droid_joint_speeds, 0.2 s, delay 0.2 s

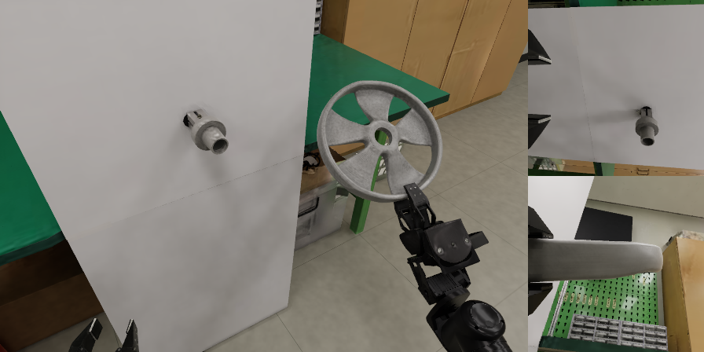R joints 9 -15 -30 -97 -106 7 26, 465 -545 22, 80 -26 54, 50 -22 -84, 38. L joints -10 20 -9 -120 28 35 -18, 557 79 24, 76 -65 1, -65 -76 3, 50. Camera 189 81 559, 60 -49 -63, -63 -78 0

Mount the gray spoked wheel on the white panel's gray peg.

[0.01, 0.01, 0.41, 0.06, 0.11, -0.36, 0.59, 1.00, -0.26, -0.13, -0.11, -0.19, 0.33, 0.60, 0.64, 0.53]
